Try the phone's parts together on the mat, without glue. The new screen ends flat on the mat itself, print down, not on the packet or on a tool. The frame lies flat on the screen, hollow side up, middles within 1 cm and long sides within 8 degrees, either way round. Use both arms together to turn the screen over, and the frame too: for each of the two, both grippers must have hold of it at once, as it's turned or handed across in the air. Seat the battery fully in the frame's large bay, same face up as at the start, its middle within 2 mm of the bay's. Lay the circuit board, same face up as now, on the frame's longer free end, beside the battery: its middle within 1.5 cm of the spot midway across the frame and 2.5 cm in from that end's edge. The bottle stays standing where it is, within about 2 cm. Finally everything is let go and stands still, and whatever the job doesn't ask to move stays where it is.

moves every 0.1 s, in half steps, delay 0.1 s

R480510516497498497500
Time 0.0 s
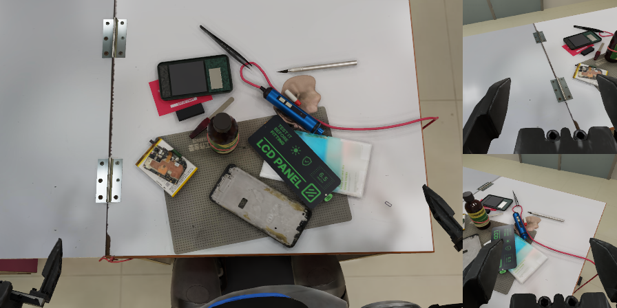C577 R571676282450526583586505550084e582695227 L435679262522526594597500477084e441699204

R462520530492496492500
R431540550485492486500
R412554562479490483500
R392570568476488478500
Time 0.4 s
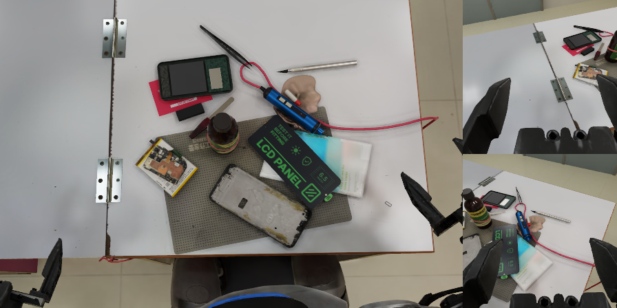C577 R564679288449531580585503552084e582696233 L435679262522526594597500477084e441699204

R375582562470482477500
R364594541469478481500
R367606525469480481500
R385612503472484479500
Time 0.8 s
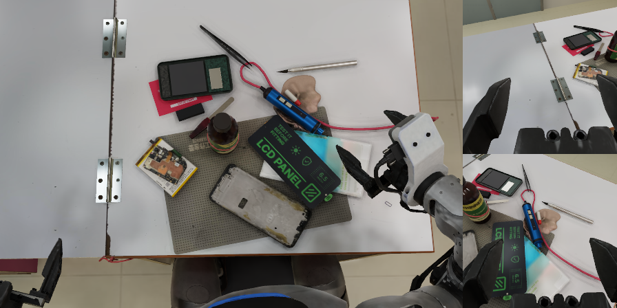C577 R544693300449549571581500558084e580695245 L435679262522526594597500477084e441699204

R401612486474484478500
R428600482480486481500e478518505
R449586489487490485500e495506497
R473562500494496490500
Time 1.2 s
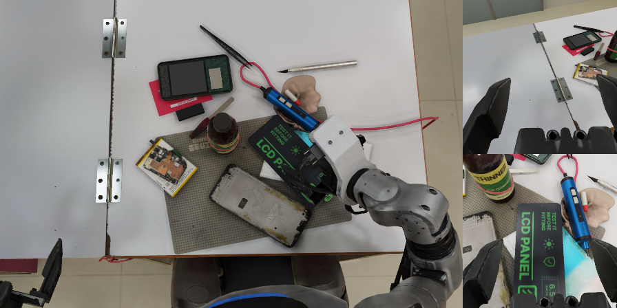C577 R527712298449565557575501566084e573700250 L435679262522526594597500477084e441699204

R479544501
R491518504
R497504505e508492500
R499494506e507490504
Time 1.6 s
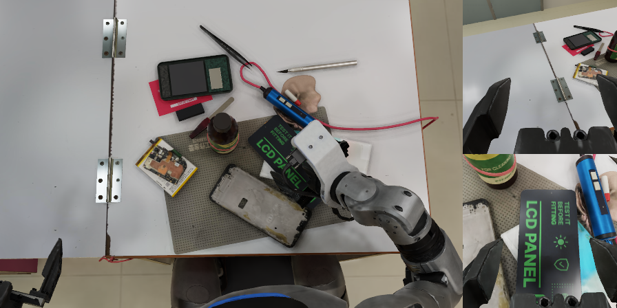C577 R524720297451569554574501567084e574700248 L435679262522526594597500477084e441699204

R497494503
R494492501
R496492501
R498492502
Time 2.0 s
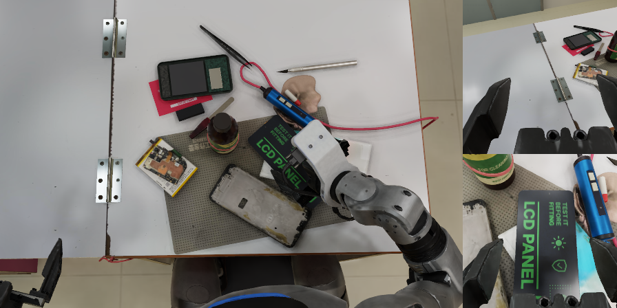C577 R525720298451568554574500567084e575699248 L435679262522526594597500477084e441699204

R500494502
R500496502
R500496502
hold
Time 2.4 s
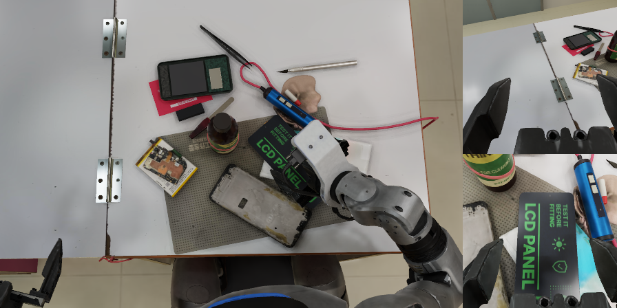C577 R524720298451568555574500567084e575699248 L435679262522526594597500477084e441699204

hold
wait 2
R502514500
R502528502500502498500
R503536503
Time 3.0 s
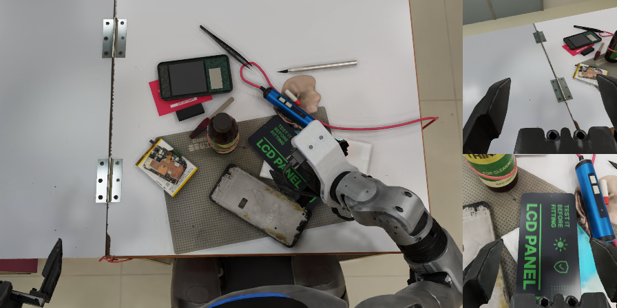C577 R524720297450567555574500567084e575699248 L435679262522526594597500477084e441699204

R503536503
R502532500
R502528500
R502522500
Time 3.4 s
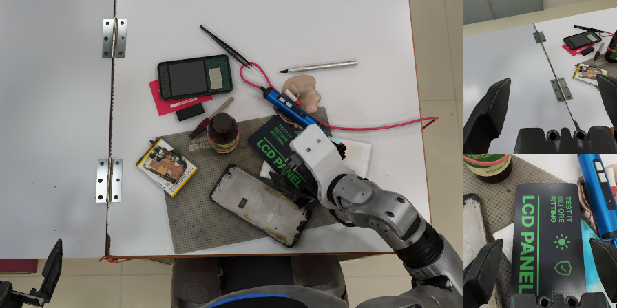C577 R524726298451567555575500566084e576700245 L435679262522526594597500477084e441699204

R502518500500502500500
R502512498
R502508498
R502506498498500498474
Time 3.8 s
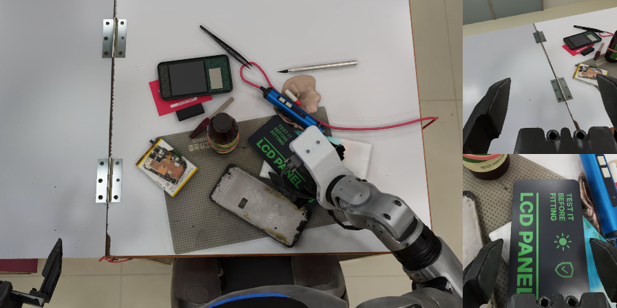C577 R524727298451567556575500566084e576700244 L435679262522526594597500477084e441699204

R502506498498500498474
R503508497498500498486
R503508497498500498488
R503506497498500498488
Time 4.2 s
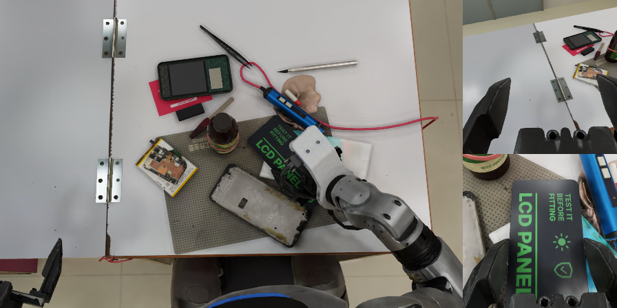C577 R524727298451567556575500566072e576700244 L435679262522526594597500477084e441699204

R503506497498500498488
R503506497
R503506497
R503506497
R503504497
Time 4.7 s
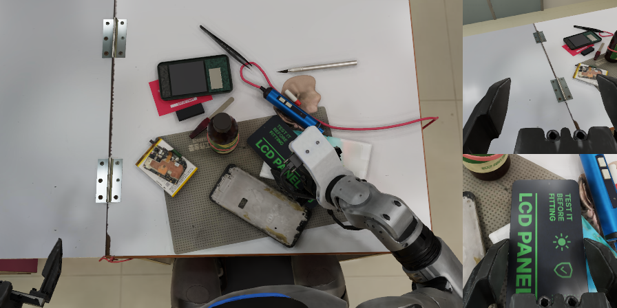C577 R524727298451566556575499566072e576700244 L435679262522526594597500477084e441700204

R503504497
R503504497
R500504498
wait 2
R502478500 L518496519504510491500
R504452501 L539494535508520481500
R514414509502494527490 L567492558511534468500
R514382520512484556490 L587492571511544459500
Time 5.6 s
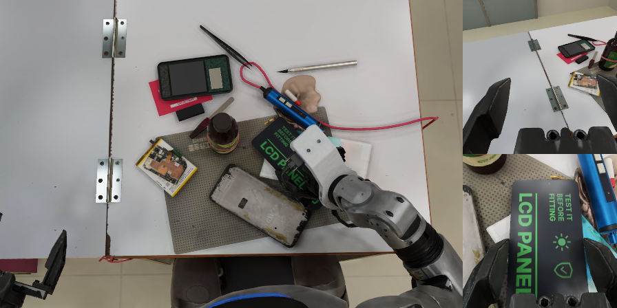C577 R526725297453570554575500566072e576699245 L438678266529519594596495472084e441701209

R523362536520480576490 L599492580512552456500e512526591
R525354545525478581490 L604494583511556453500e528528586
R531352552527480582490 L608492584513558454500
R534354551527480580490 L610486584516558455500
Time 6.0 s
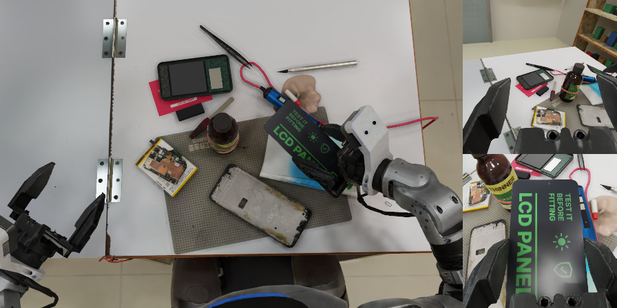C577 R531708300424543548562526574072e582694241 L453676281556499583580475445084e444706225

R504358546526480578490 L611486582518556455500
R473360539525480579490 L608484584520554455500
R438374529523480579490 L603486581519550459500
R421390521521478579490 L600486574519550461500
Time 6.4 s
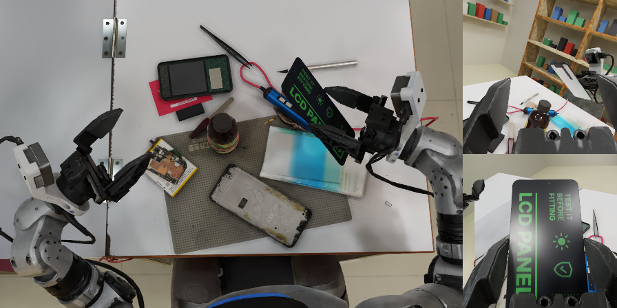C577 R529687308409500541537541583072e578696248 L472673296575469558547462420084e454709240

R409404514522478577490 L589488559518542467500
R407410512522480577490 L577488548516536473500
R414424509520482568490 L561490530514524485500
R423434507519486560490 L547490519510514492500
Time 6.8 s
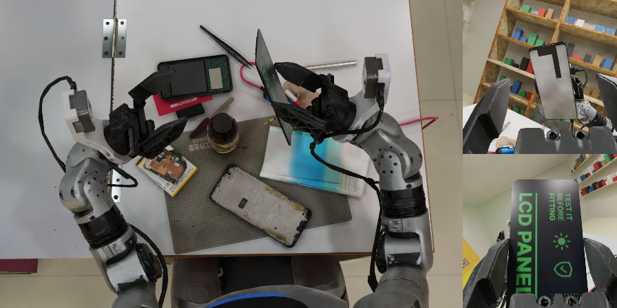C577 R512674311415455527505545589072e562703257 L485672307578449538519462410084e463707250

R441450505517490545490e411500529 L532490505507508497500
R452458502514492536490 L519484498508504502500
R477468501512498519490 L513482495508504502500
R494474499512502511490 L512482492508504502500
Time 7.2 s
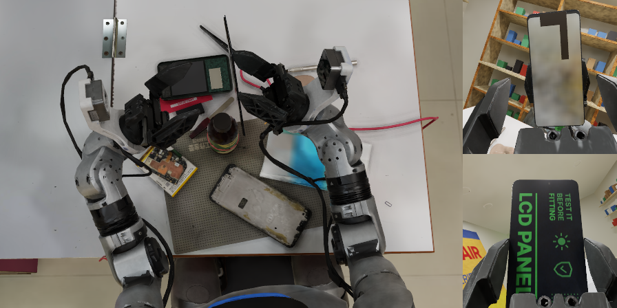C577 R501668312428434519487541590072e547704261 L489674309577447535515462409084e465706252

R499476496511502507490 L512480492508504502500
R499474494511500507490 L512480494508504502500
R499474494509500504490 L509486496506502501500
R499474494509500504490 L505492497
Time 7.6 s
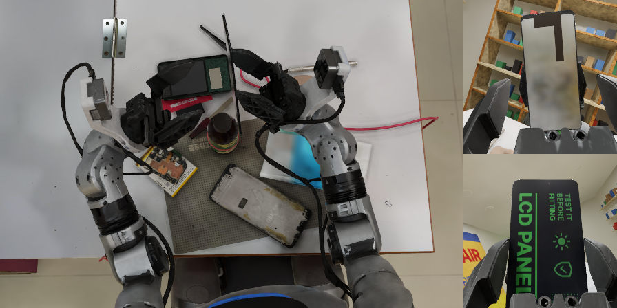C577 R500668313429432519487540591072e546704261 L490672309578447533515464408084e465706253

R499478494507500504490 L501496496
R500486498505500503490 L500498498
R500492498
hold
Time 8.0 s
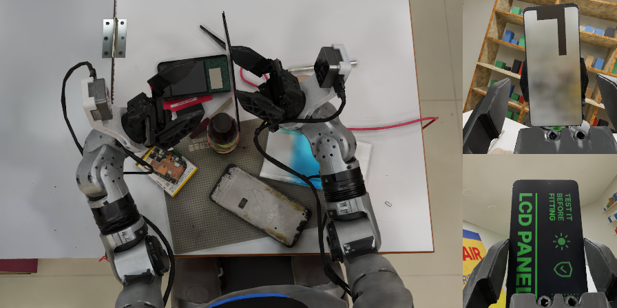C577 R500665312430431517487536592072e546703262 L490671308578447533515465408084e466706253

hold
hold
L524500501498502498500
L549498501497502495500
L557498503
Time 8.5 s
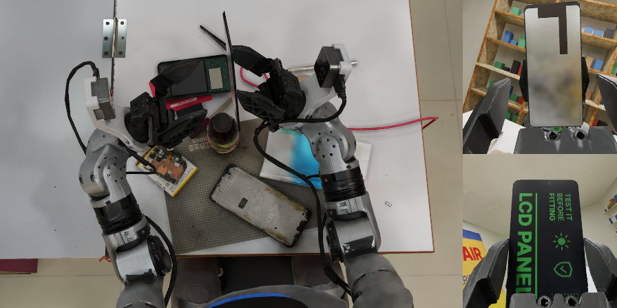C577 R500665312430430516486535593072e545703262 L493671309578446532513464408084e467706253

L549500503
L536504506
L529504507
L515504505
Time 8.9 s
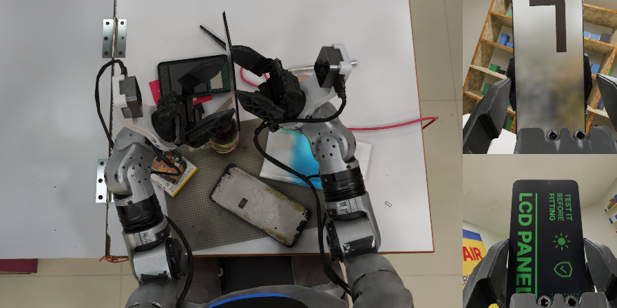C577 R500665312430430516486535592072e545703262 L501670309577444532511464408084e472707253

L508504502
L504504501
L504504501
L503506503
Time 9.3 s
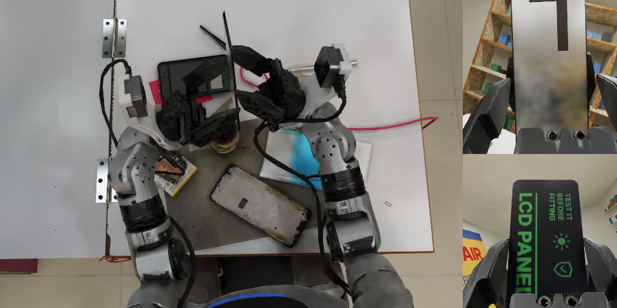C577 R500665312430430516486535592072e545703262 L502670309577444532512464408084e473707253

L503504503
L502504500
hold
hold
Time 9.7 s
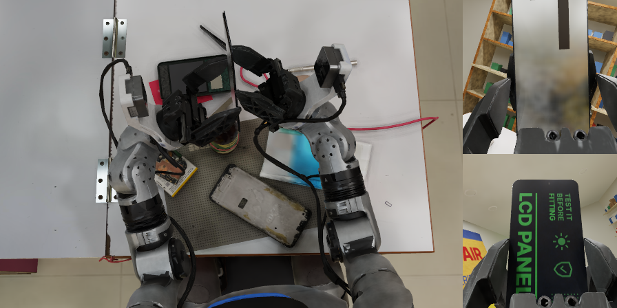C577 R500665312430430516486535592072e545703262 L502671309577445532513464408084e473707253

hold
hold
L500500500500500498474
L500500500500500498474
L500500500500500498486
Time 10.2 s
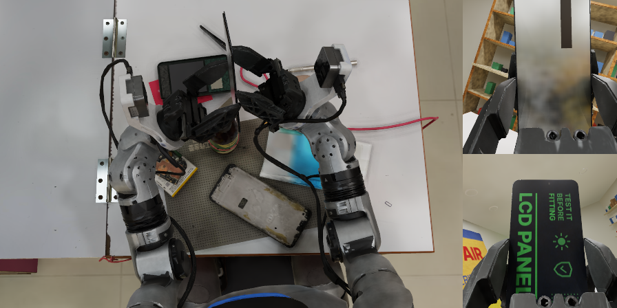C577 R500665312430430516486535593072e545703262 L502671309577445533513463408073e473707253

L500500500500500498487
L500500500500500500487
hold
hold
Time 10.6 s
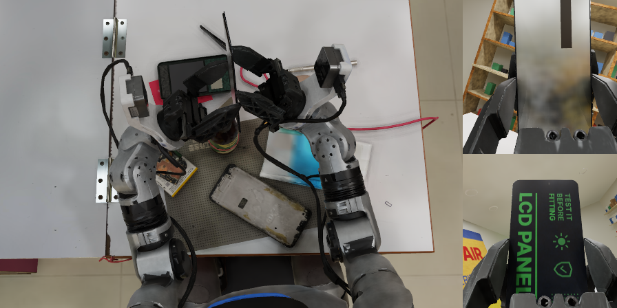C577 R500665312430430516486535593072e545703262 L502671309577445533513464408072e473707253

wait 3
R500500500500500500514
R500500500500500500513
R500500500500500500509
hold
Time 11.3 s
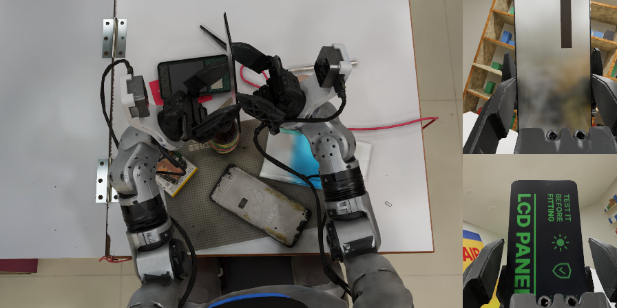C577 R500665312430430517487536592083e546703262 L502671309577445533513463408072e473707253

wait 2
R522506493
R544512487
R544528461500504473500
R532542440499508449500
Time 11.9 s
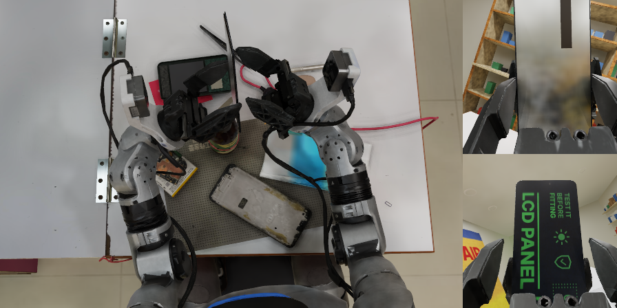C577 R504667311429432518488537592083e549704260 L502671309577445533513463408072e473707253

R508550420499508430500 L479502495
R489552413500506428500 L455506490
R484560418500508426500 L432514483499504522490
R482568424500510426500 L421520478498504545490
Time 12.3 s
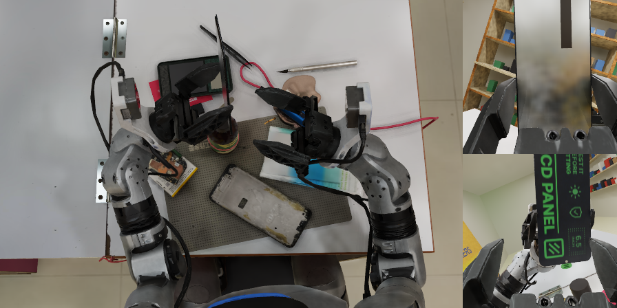C577 R507677298409466523509538592083e563706249 L498672309579448533515464408072e469707252

R483580439498510426500 L421532476498506561490
R483588449498512426500 L432542474498508565490
R485598468497512423500e511490505 L435556479497506567490
R484606478497514423500e494494525 L437564482497504567490
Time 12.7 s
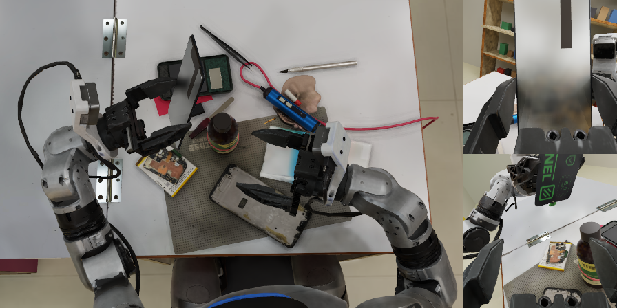C577 R504690287405509528530529591083e571704245 L484678304593481531525471407072e452700251

R490612490497514421500 L438570484499504569490e434450475
R494614492497514421500 L438572484500502572490e442450475
R495608493494514425500 L440574484501504570490
R500604492494512429500 L444570483502504566490
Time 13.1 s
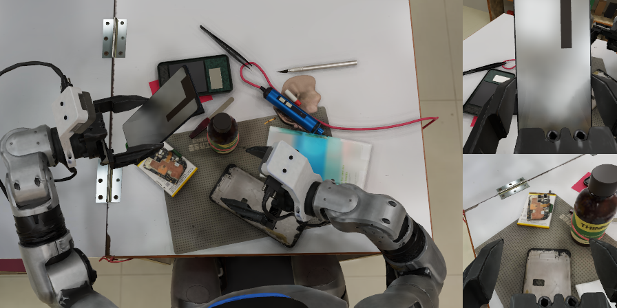C577 R501707286420549536547511588083e567703252 L473691301593524528532483407072e441692247

R510586494495508450500e467504519 L439570488502500566490
R515568497495504468500 L443564489502500564490
R510538500497504485500 L453550491501502551490
R505518505499506496500 L460540495501500541490e481472483
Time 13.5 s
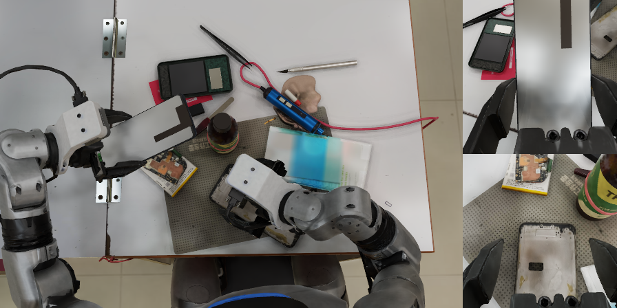C577 R500720284437569536550500587083e560704256 L464703298578558525533496406072e437688244

R505508503e518490504 L471518500503498523490e485476486
R507506506e518490504 L485500501505496507490
L497490503505496497490
L493488505505496497490
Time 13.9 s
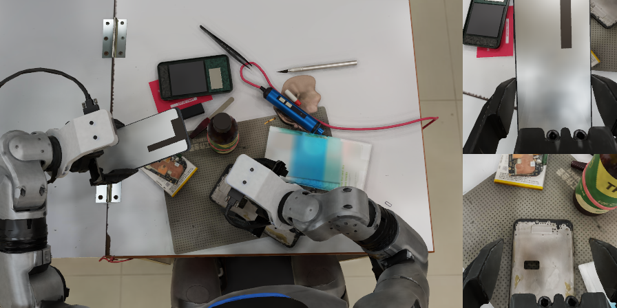C577 R501721284439570537551498586083e562703257 L461709297568569523532500405072e435685242

R505502505 L490488506503494497490
R505502503 L488488506503494497490
R503502503 L492488506503496497490
L495492505
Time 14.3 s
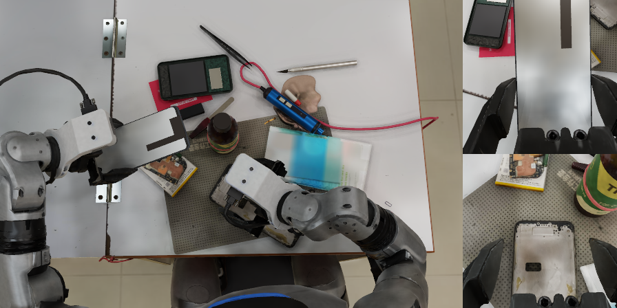C577 R501721285439570538552499586083e561703256 L461708297569569524533500406072e435685242

L497496503
hold
hold
hold
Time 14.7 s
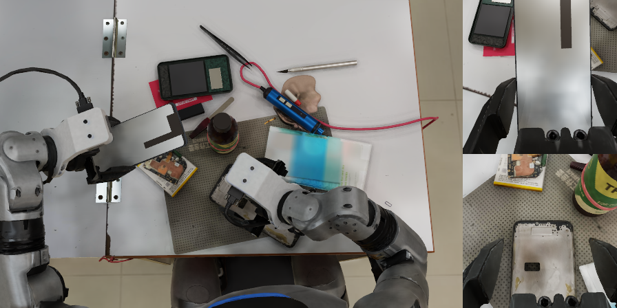C577 R501721285439570538552499585083e562703256 L460707298569568525534501406072e435685242

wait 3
R500514498
R499526496
R500530502500502498500
R496526501
R500524502e515492497
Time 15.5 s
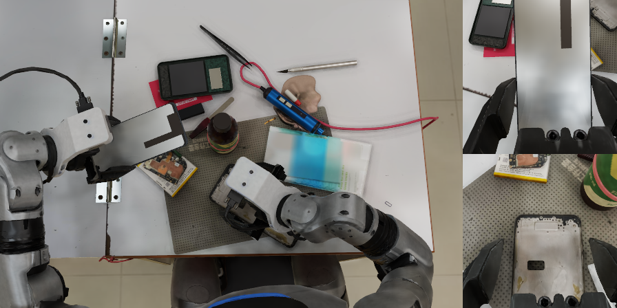C577 R501726284439571536552501586083e564703255 L460707298569568525534501406072e435684242

R502522502e515492497
R498516502
R495510503
R500506502
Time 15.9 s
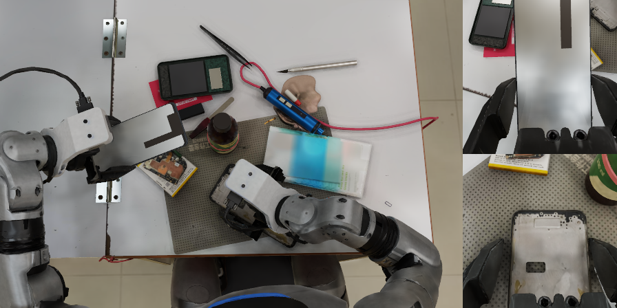C577 R501729284439570537552500585083e566703254 L460707298569568525534501406072e435685242

R502506500
R504506501500502498477
R504506501500502498477
R503506497498500498487
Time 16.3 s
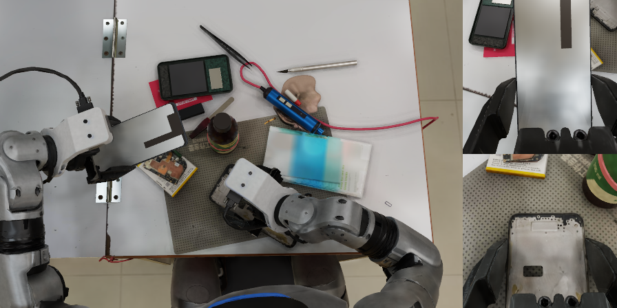C577 R501729284439570538553500585073e566703254 L460707298569568525534501406072e435685242

R503506497498500498488
R503504497498500498488
R503504497
R503504497
R502504498
R502504498
R502506498
R502504498
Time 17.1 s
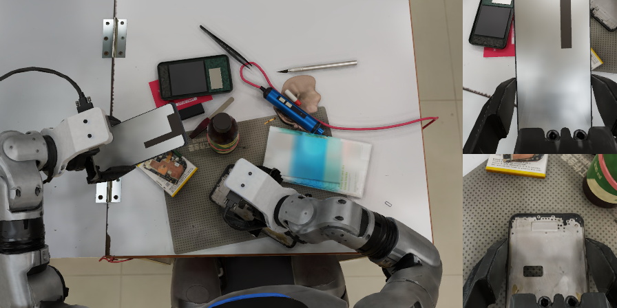C577 R501729284439570538553500585073e565703254 L460707298569568525534501406072e435684242

R502504498
R503504497
R502504498
R502504498
R502504498
R502504498
R502504498
R503482497
R505460497
R506424491501496523490 L488496479499502504490
R504392493507494551490 L479492458499502506490e476474460
R507376489509494570490 L488490426498506508490e467464429
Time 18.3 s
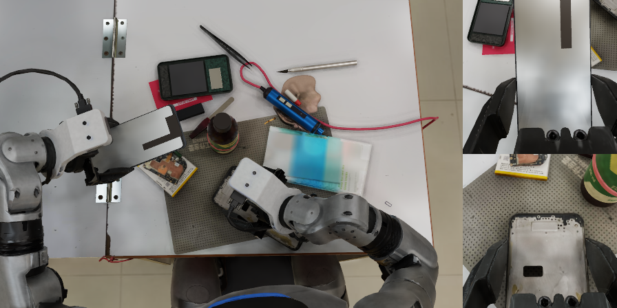C577 R502723282436568536552504585073e566703253 L458707296567570525534501406072e434684240

R503366486511494578490 L511490404497510505490
R510362494515496579490 L567504411497514505490
R515360497517496578490 L610504432500514508490
R517364516517494578490 L638516453500514510490
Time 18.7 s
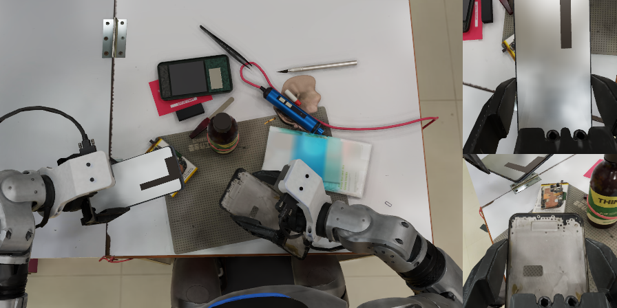C577 R504705278412535533543526586073e576701241 L462708281564575520529500404072e429678229

R517368533516494575490 L636530461495510513490
R517380553514496575490 L622544468491508512490
R517388559510496574490 L602556468488504516490
R518396568508496576490 L574562472486502515490
